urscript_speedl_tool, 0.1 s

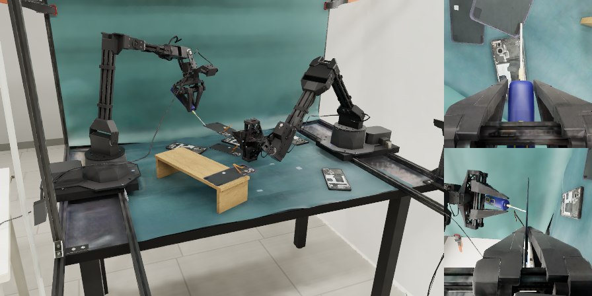R 59 431 1267, -56 -7 83, -2 100 7, 2. L -114 369 1382, 14 97 -18, -52 -8 -85, 27. Camera 553, 0 36 93, 100 -1 0

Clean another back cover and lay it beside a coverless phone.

speedl(in_tool([0.000, 0.000, 0.000, 0.00, 0.00, 0.00]), a=5) # right
rq_move(255) # right
speedl(in_tool([-0.021, -0.003, -0.005, 0.01, 0.01, -0.11]), a=5) # left
rq_move(255) # left
